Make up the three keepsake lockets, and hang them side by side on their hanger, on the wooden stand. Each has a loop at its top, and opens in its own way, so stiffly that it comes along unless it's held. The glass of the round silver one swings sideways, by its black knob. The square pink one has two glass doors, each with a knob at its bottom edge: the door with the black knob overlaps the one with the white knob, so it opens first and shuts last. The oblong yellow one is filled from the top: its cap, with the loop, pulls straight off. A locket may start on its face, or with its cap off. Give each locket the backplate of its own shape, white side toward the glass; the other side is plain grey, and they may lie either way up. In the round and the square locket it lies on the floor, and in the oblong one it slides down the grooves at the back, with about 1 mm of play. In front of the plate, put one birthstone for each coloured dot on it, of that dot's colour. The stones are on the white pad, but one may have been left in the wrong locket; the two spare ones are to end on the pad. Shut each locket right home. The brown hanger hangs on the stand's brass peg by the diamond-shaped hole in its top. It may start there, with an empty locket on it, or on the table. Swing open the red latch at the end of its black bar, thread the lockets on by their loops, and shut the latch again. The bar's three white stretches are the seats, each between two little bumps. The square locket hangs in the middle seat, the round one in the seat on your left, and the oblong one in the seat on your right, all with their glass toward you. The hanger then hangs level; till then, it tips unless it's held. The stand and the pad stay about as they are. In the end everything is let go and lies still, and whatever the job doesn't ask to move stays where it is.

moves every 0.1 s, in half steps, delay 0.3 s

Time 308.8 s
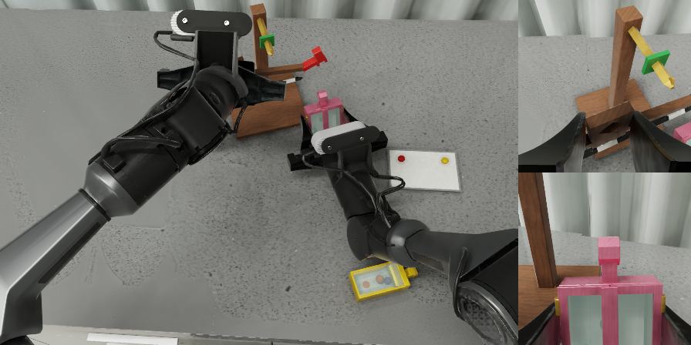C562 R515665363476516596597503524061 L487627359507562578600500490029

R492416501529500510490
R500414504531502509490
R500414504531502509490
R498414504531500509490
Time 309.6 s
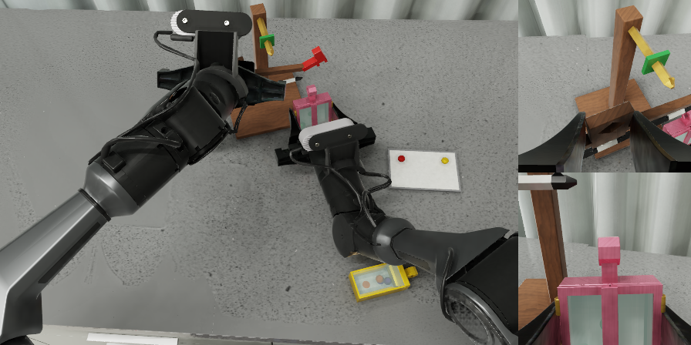C562 R511661364476511596597504524061 L487627359507562578600500490029

R500490500
hold
hold
hold
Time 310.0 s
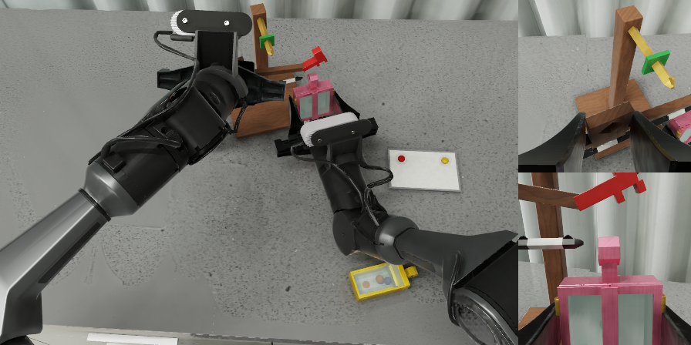C562 R510654365476502597597504524061 L487627359507562578600500490029

hold
R496502500496500500490
R488500501492500501490
R490502501492500501490
R492504499492500501490
R496506498
R496506498
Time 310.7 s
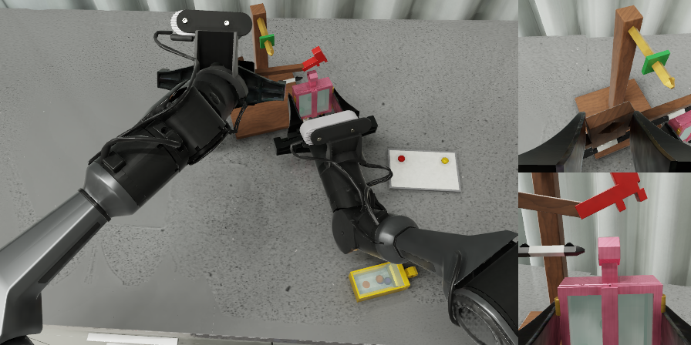C562 R510653365476502597597505524061 L487627359507562578600500490029

R496506498
R496506498
R498504498
hold
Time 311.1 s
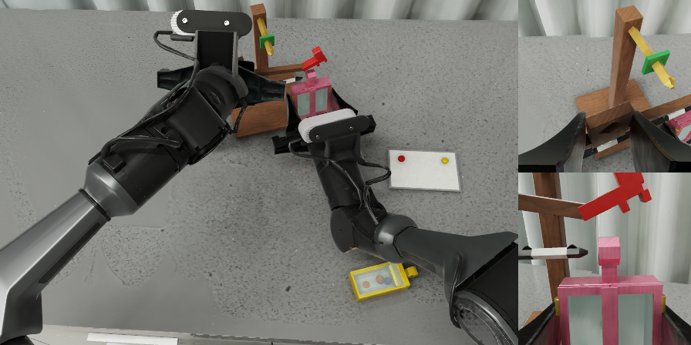C562 R509653365476503597597506524061 L487627359507562578600500490029

hold
hold
hold
hold
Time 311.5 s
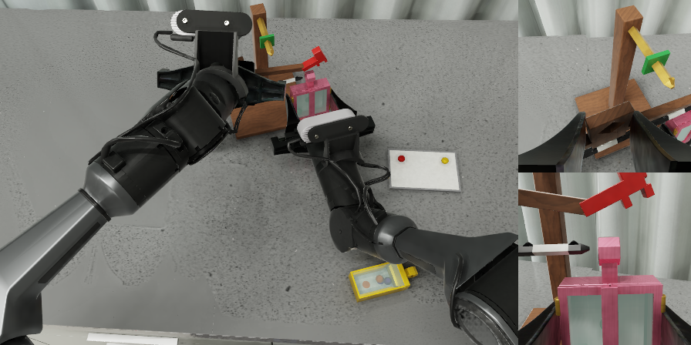C562 R509654365476505597597506524061 L487627359507562578600500490029

R494500499
R488500497498502498490
R482500496
R477502494
R475500494
R475502494
R473504494
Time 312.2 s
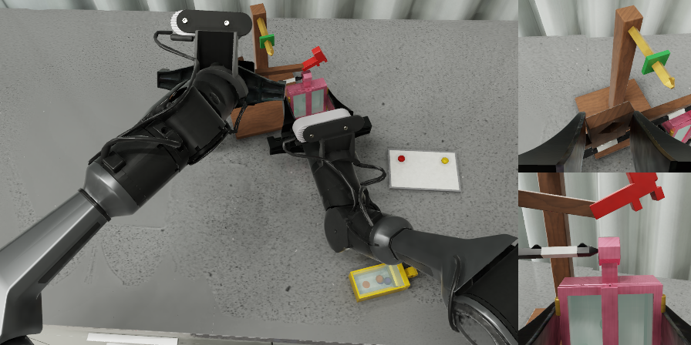C562 R507653364477506597597505523061 L487627359507562578600500490029

R469502495
R476502496
R484502497
R492504501
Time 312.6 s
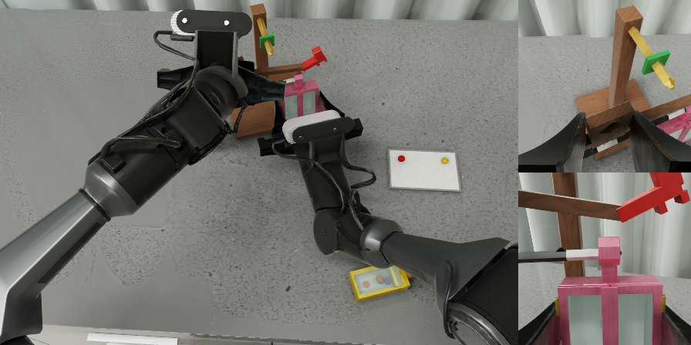C562 R504653363478506597597506522061 L487627359507562578600500490029

R494504501
R492502501
R494502501
R494502501
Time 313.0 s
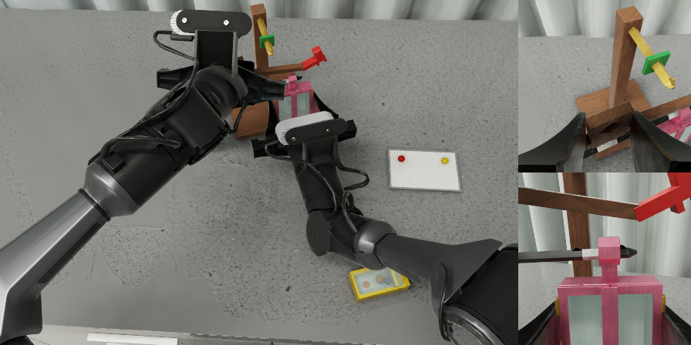C562 R502653363478507597597506522061 L487627359507562578600500491029

R496502500
hold
hold
hold
hold
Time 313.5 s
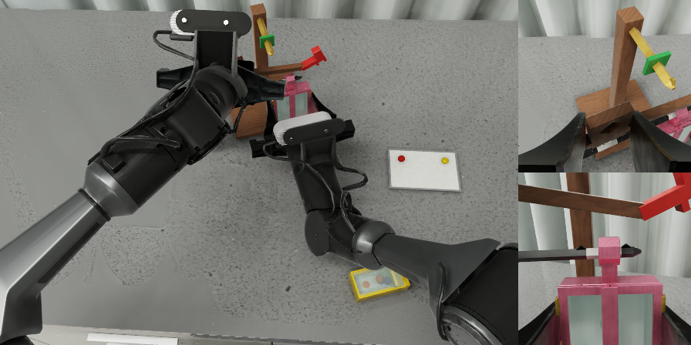C562 R502653363477506597597506522061 L487627359507562578600500491029

hold
hold
hold
R488502495500496500490
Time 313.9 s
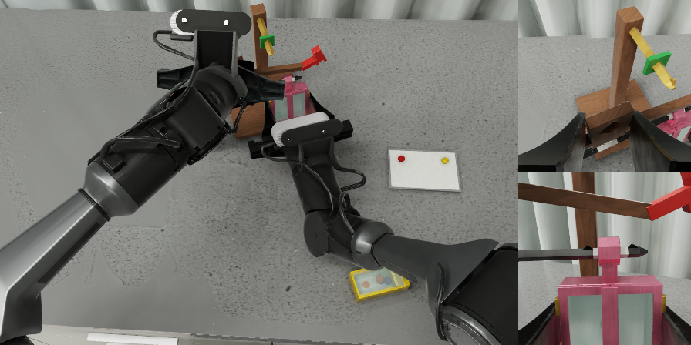C562 R501653363476506597597505523061 L487627359507562578600500491029

R471502490498494500490
R459500487498490502490
R453500486498488502490
R453502486498488502490
R451500486498486500490
R449500486498484500490
R449500486498482500490
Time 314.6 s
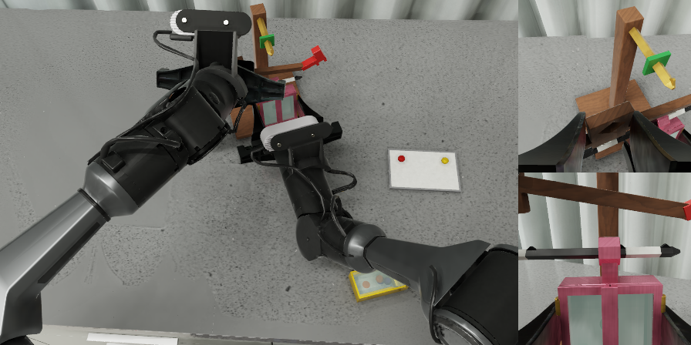C562 R496653361472505596596505527061 L487627359507562578600500491029

R449500486496482502490
R451500486496484502490
R467500489496490502490
R481500494496494502490
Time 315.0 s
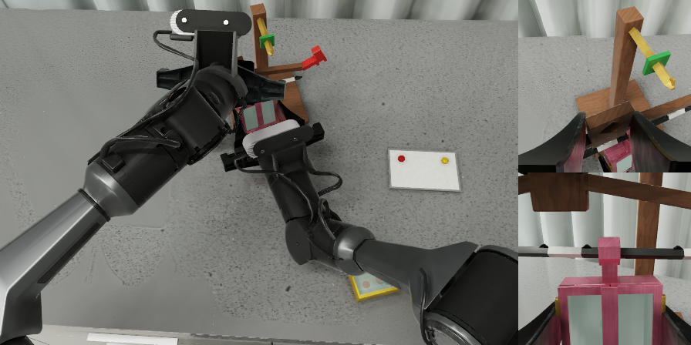C562 R488653359465505593594504535061 L487627359507562578600500491029

R494500499
R496500498
hold
hold
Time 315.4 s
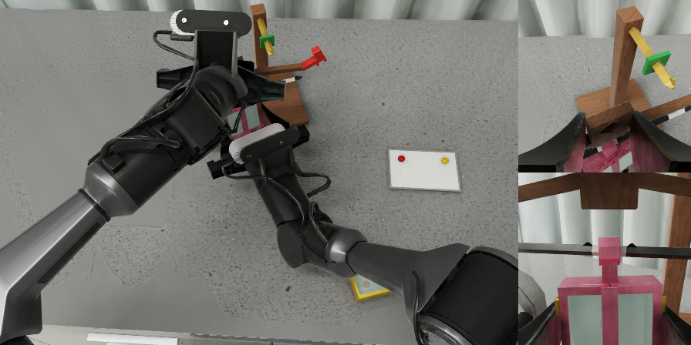C562 R483653357459505591591504540061 L487627359507562578600500491029

R498502500
R500506502
R502504502
R502504502
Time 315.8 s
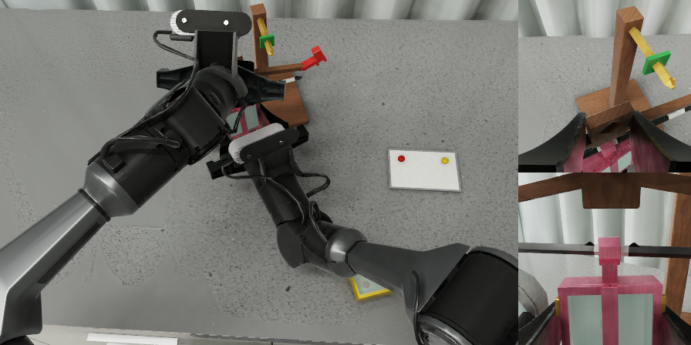C562 R482653357459506591591505541061 L487627359507562578600500491029

R504504502
R504504502
R504504504
R504504504
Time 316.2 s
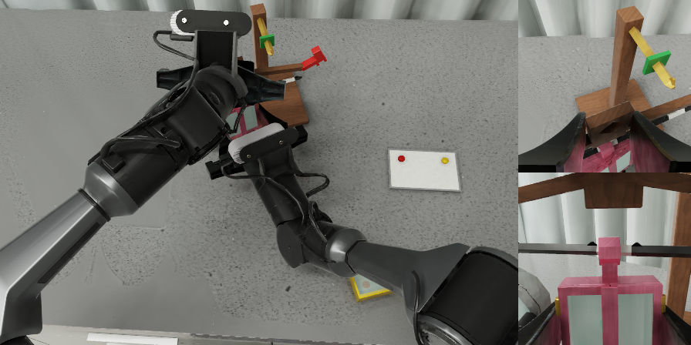C562 R482653357458506591591506541061 L487627359507562578600500491029

R504504504
R504504502
R502502502
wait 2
R502502500500500500514
R502502500500500500512
R502502500500500500510
hold
L500496498
L500496498
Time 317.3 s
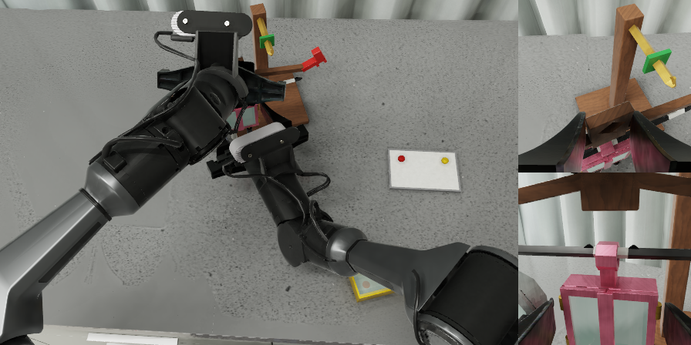C562 R482653357458506591591506541072 L487628359507562578600500491029

L500496498
L500494500
R506502481 L500494500
R515502465 L500494498
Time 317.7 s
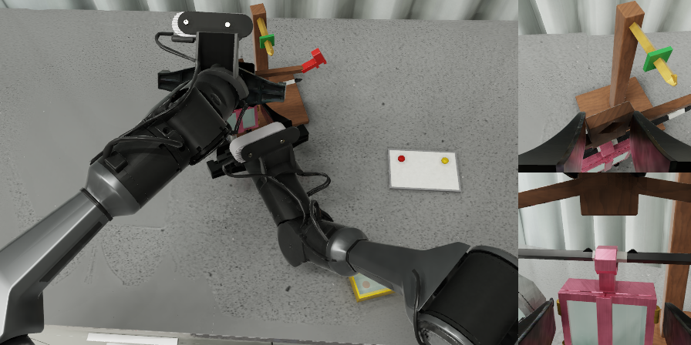C562 R482653357458506591591506541072 L487628359507562578600501491029

R520498450 L500494498
R520490446 L500496500
R520484452487496515485 L500496500
R525482458470492527485 L500496500
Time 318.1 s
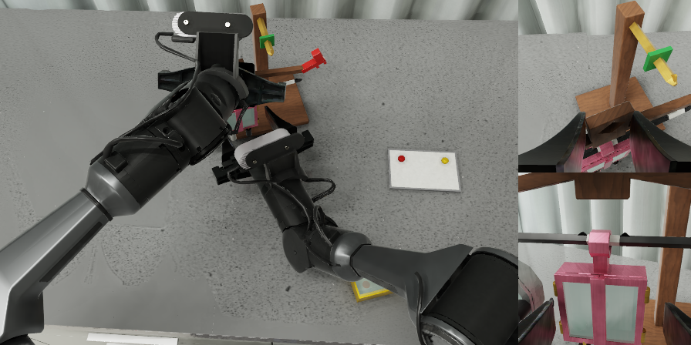C562 R484656355459508591591505541072 L487628359507562578600501491029

R531486461451488538492 L500496500
R537496461437486543500 L498496500
R544508454429490542500
R550518448425496540500
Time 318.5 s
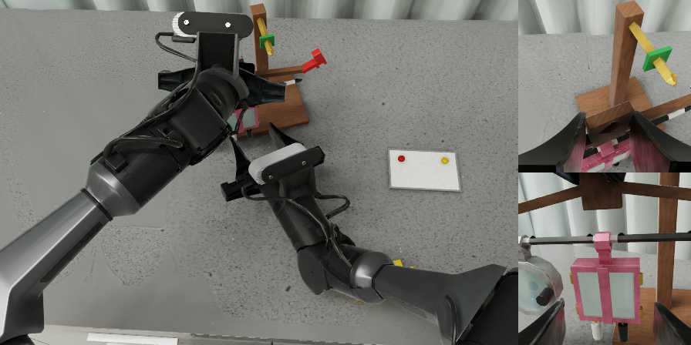C562 R488652346455510589589516543058 L487628359507562578600501491029

R559526439423504535500
R567532432420510531500
R574540427418516527500
R578548423418522525500
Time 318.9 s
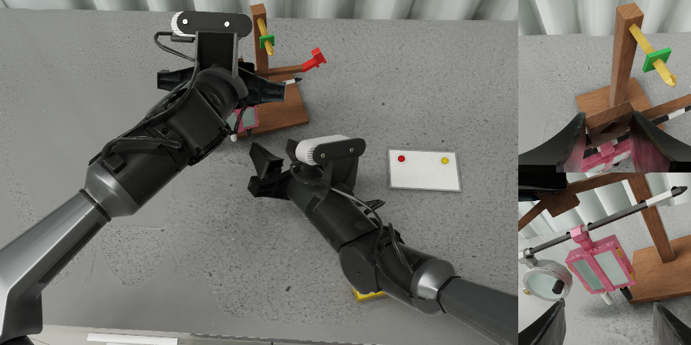C562 R495649338447528580578553533057 L487627359507562578600500491029

R580554421417530521500
R577558419417534519500
R578562421417542515500
R578566423418544507500
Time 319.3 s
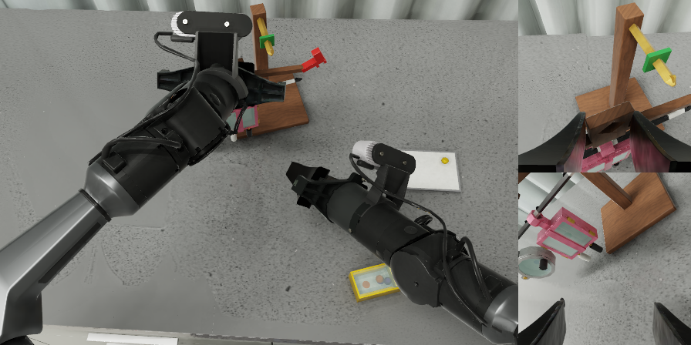C562 R508650326448549570569573500057 L487627359507562578600500491029

R574570425420548501500
R570570426419550495500
R563566432423552486500
R559564435424554480500
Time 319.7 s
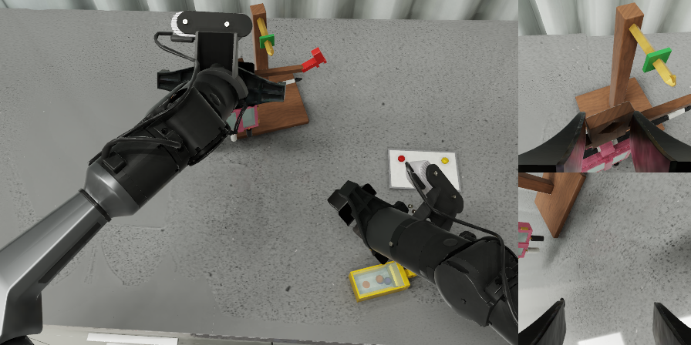C562 R520654315457569558555571456057 L487627359507562578600500491029

R553564441425554472500
R547568444425554464500
R538564449433546462500
R534558453440538461500
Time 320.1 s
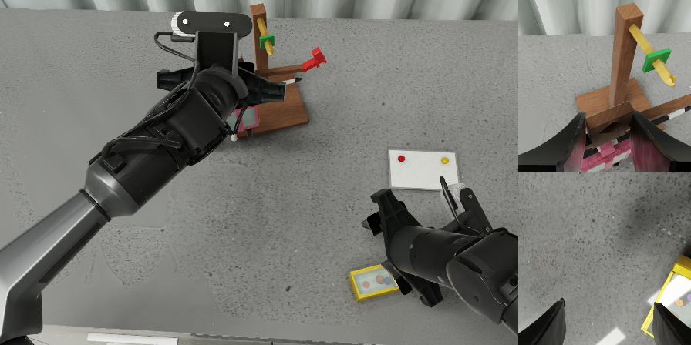C562 R530659307473587542537549421057 L487627359507562578600500490029

R527546460455522470500
R521538464466510477500
R519534466472504482500
R517532466475502484500
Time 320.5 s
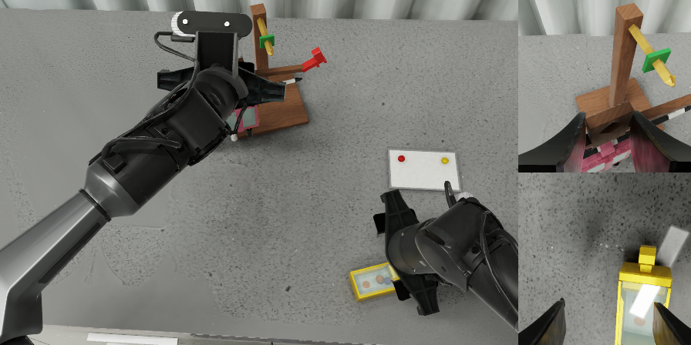C562 R534664305492597524520525405057 L487627359507562578600500490029

R517532466475500484500
R517532466474500482500
R518526470477500486500
R516516475483500489500
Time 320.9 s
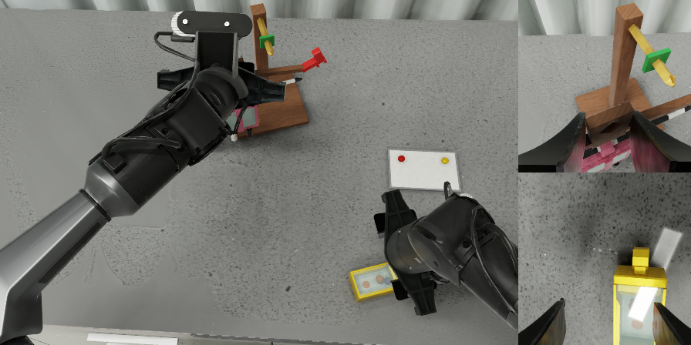C562 R535665305495597522517523404057 L487627359507562578600500490029

R511508483489500493500
R505504490494500497500
R503504494
R502502496
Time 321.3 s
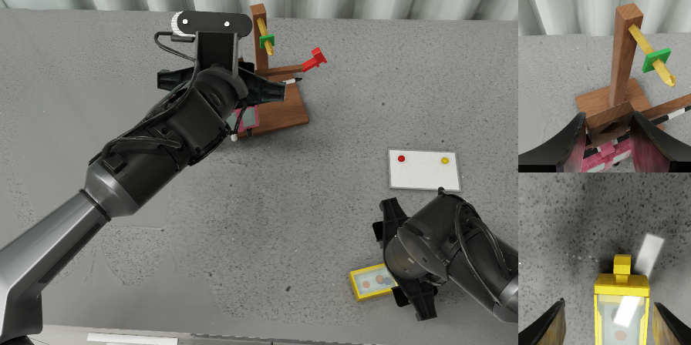C562 R536668302500599514519514403057 L487627359507562578600500490029

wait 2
R500512498496500498500
R502522496492500495500
R502530496489498493500
R502534496489498493500
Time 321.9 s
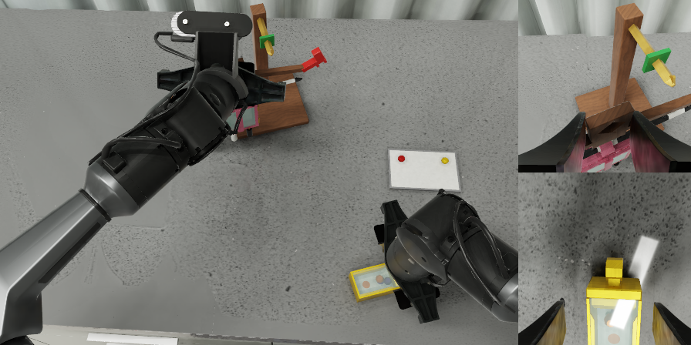C562 R537669301501599512519512402057 L487627359507562578600500490029

R502534496489498493500
R500534498490500495500
R498522500494500497500
R498512500
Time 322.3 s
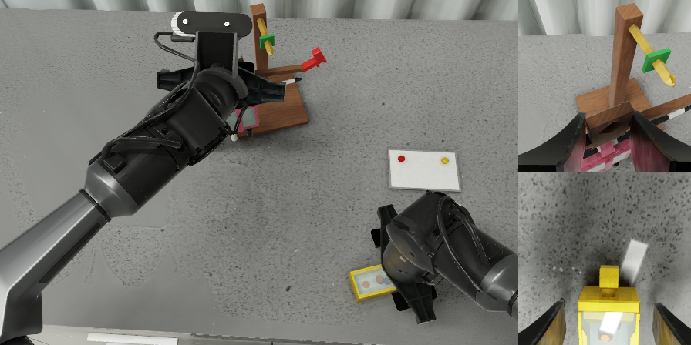C562 R537673300505600506520505402057 L487627359507562578600500490029

R498504500
hold
hold
R498502500502500502460
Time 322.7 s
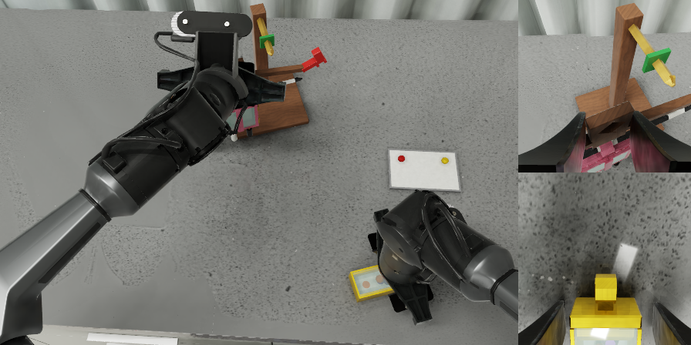C562 R537677300508600502520500402057 L487627359507562578600500490029

R498502500502500502460
R500500500500500502460
R500500500500500502461
R500500500500500502461
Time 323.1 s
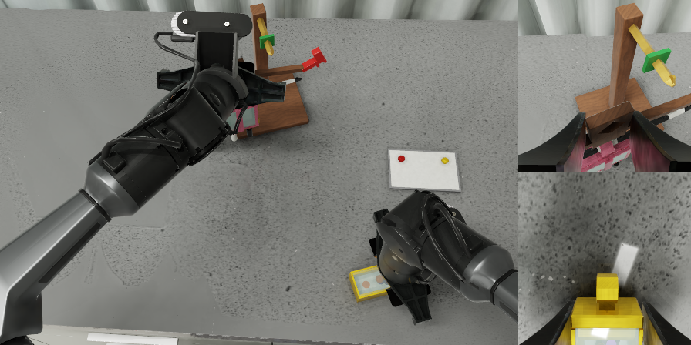C562 R537677300508600502520501402043 L487627359507562578600500490029

R498500498500500502461
hold
hold
hold
hold
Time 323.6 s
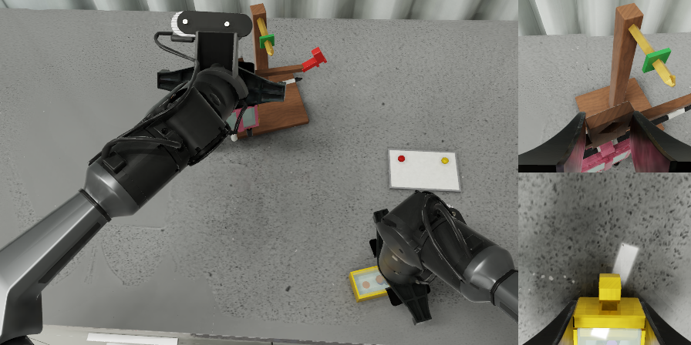C562 R537677300508600503520501402040 L487627359507562578600500490029

R496476504517496511490
R493452511534490523490
R488440527551474532490
R484440544561460535490
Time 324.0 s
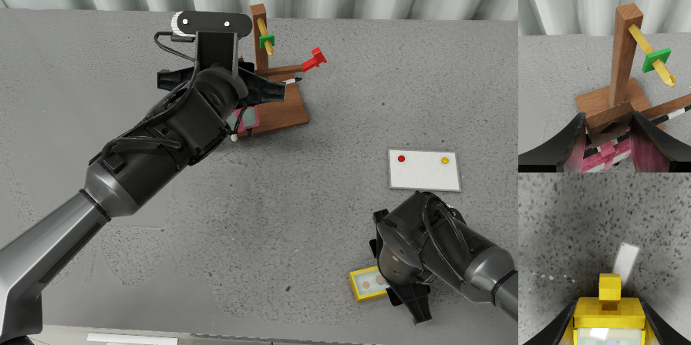C562 R537677300507600503521502402040 L487627359507562578600500490029

R479442564569452530490
R472440577574450526490
R468434591580450515490
R463426604585450509490
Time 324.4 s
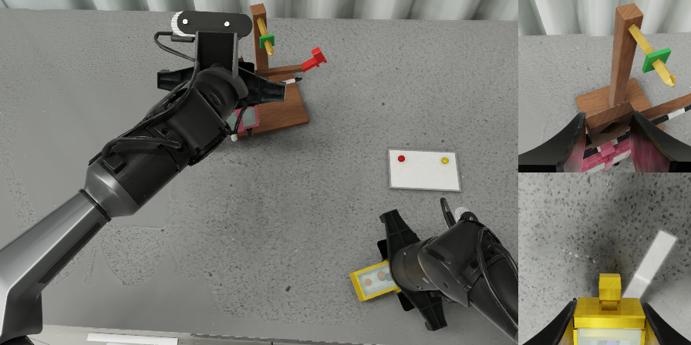C562 R536670301489596525532527409040 L487627359507562578600500490029

R459420614588454499490
R458412622592456492490
R457412628593462484490
R457412632594464478490
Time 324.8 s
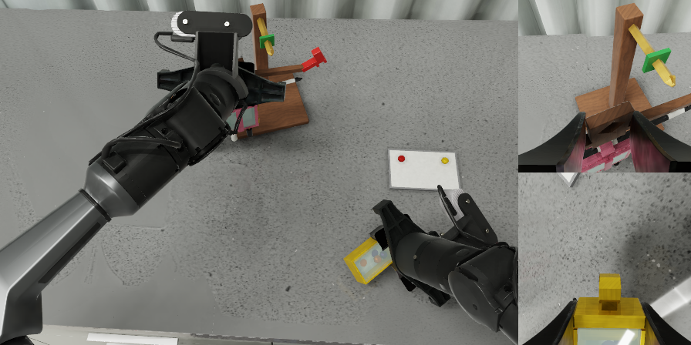C562 R532665311471581550551558437040 L487627359507562578600500490029

R457412632596470474490
R457408630598474468490
R460404626599482463490
R462398622601488463490
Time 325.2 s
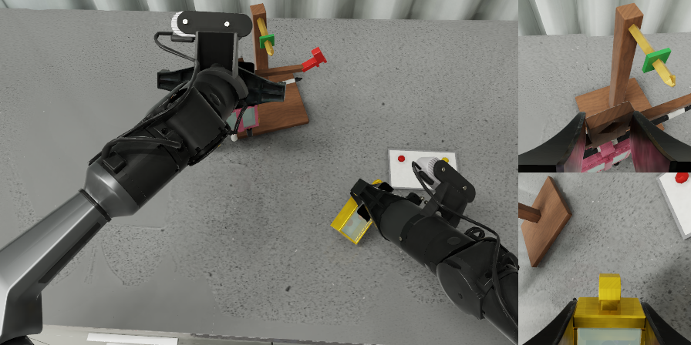C562 R527660326463561570569568476040 L487627359507562578600500490029

R465398611601494459490
R468398601601500457490
R475400586597508456490
R480402574595512456490
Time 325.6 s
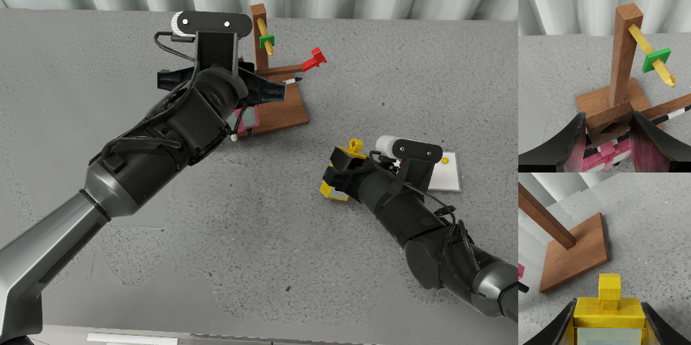C562 R522660343464541584585551511040 L487627359507562578600500490029

R480402572583514465490
R476398574572512476490
R474394566557508491490
R475392556547504504490
